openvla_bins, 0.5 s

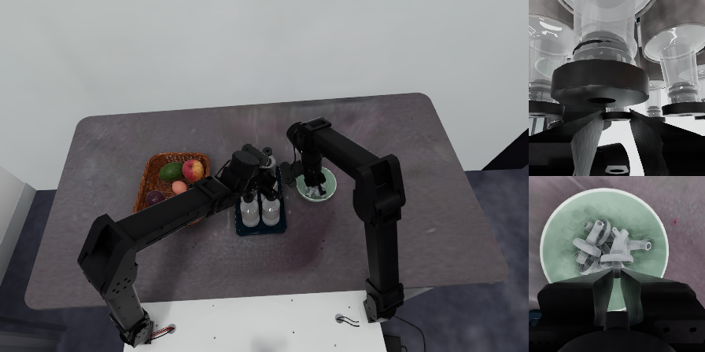R 155 26 980, 15 56 82, 24 78 -58, 7. L 13 -6 890, 51 -20 84, -77 -55 33, 28. Camera 920, -1 -51 -86

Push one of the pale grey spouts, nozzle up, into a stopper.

123 110 98 132 133 144 0 128 128 126 127 127 128 119
